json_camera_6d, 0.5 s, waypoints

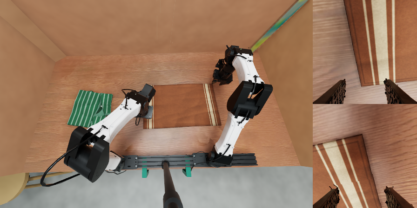R 385 -130 800, 1 37 93, 98 18 -8, 40. L -67 64 717, 3 32 95, 99 9 -6, 41. Camera 782, -2 -34 -94
{"right": {"position": [0.385, -0.130, 0.800], "rotation": [0.198, -0.910, 0.364, 0.980, 0.182, -0.078], "gripper": 0.040}, "left": {"position": [-0.067, 0.064, 0.717], "rotation": [0.107, -0.945, 0.311, 0.994, 0.091, -0.063], "gripper": 0.041}}

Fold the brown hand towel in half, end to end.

{"right": {"position": [0.363, -0.159, 0.808], "rotation": [0.952, -0.286, 0.105, 0.305, 0.889, -0.340], "gripper": 0.041}, "left": {"position": [-0.057, -0.087, 0.761], "rotation": [0.890, -0.440, 0.121, 0.456, 0.845, -0.280], "gripper": 0.042}}
